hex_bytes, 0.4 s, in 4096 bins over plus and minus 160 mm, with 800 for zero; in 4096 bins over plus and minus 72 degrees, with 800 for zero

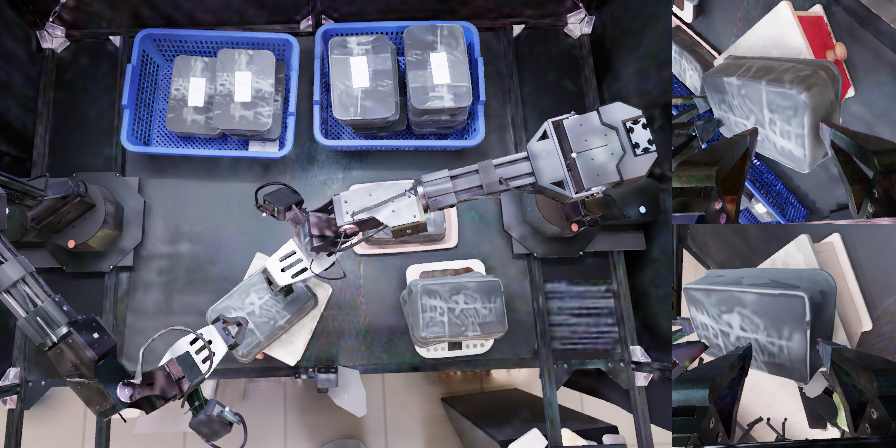R -77 779 60, -43 85 -31, 69 53 50, 56. L -163 772 -23, 44 85 30, -69 53 -49, 55. Camera 952, 1 98 20, 100 -1 0

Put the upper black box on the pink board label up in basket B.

80C80286D8037FA7F919880A8538407FB7FE7F31C0
